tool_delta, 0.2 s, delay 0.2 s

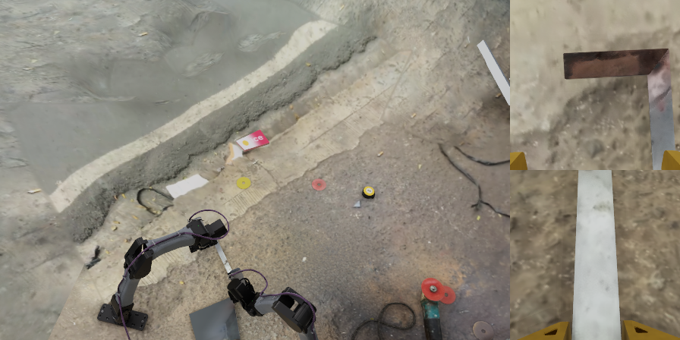R -79 1966 833, -30 65 69, 90 -4 43, 21. L -225 1880 989, -13 90 42, 92 -5 38, 61. Camera 1995, 0 81 59, 100 0 0

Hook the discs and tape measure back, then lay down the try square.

R539540528499506501479 L494459479491504529531
